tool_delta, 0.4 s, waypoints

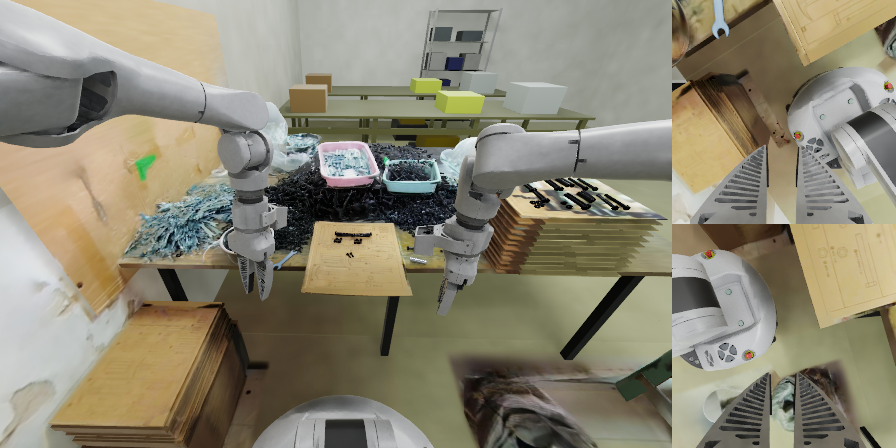R 259 525 441, 0 100 0, 34 0 94, 31. L -191 497 459, -8 99 -13, 86 0 -52, 38. Base. Camera 614, 0 55 83, 100 0 0

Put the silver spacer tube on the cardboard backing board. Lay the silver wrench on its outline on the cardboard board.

R500500500500500500502 L500500500500500500501 B519498500
